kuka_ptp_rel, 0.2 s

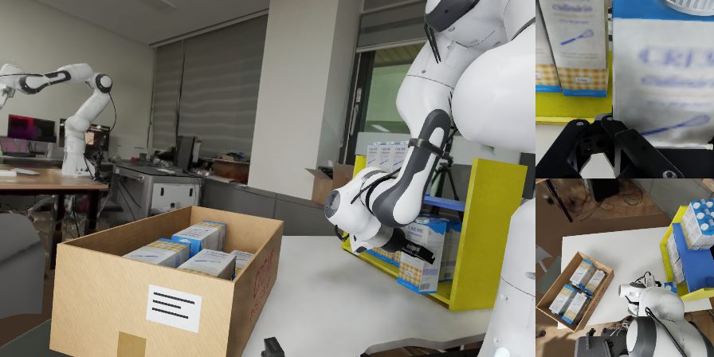R joints -34 37 24 -132 -104 103 -22, 452 -288 138, 6 -92 -38, -100 -8 4, 67. Camera -176 382 359, 96 -29 -7, -28 -95 12

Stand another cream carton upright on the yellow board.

PTP_REL {A1 0.61, A2 1.19, A3 -0.80, A4 0.99, A5 0.12, A6 -1.06, A7 0.45}
GRIP(28.9)
